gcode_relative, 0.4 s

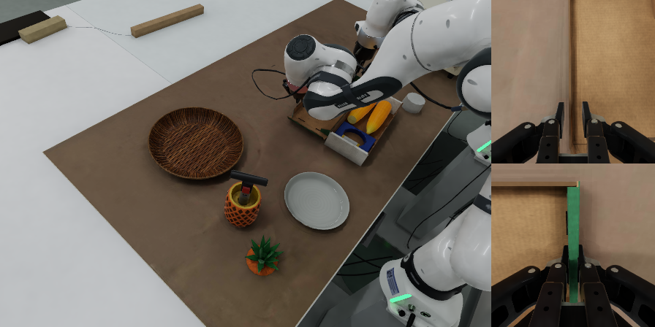R 545 -149 16, 1 -11 -99, 9 -99 11, 10. L 582 156 44, 8 -51 -85, -100 -8 -4, 24. Camera 237 973 761, 33 -52 -79, -74 -66 13

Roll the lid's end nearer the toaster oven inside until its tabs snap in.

T1 G91 G1 X0.0 Y0.0 Z0.0 A0.0 B0.0 C0.0 S0.0
T2 G91 G1 X5.9 Y16.3 Z4.1 A7.6 B4.6 C19.0 S13.8
